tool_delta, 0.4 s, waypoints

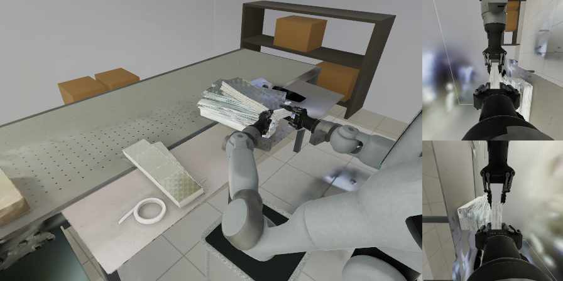R 305 531 1005, -60 0 80, 0 -100 -1, 33. L 260 531 968, 56 0 83, -1 100 0, 32. Camera 688, 0 57 82, 100 0 0

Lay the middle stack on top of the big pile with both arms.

R503495500500501500525 L498504500500500499526
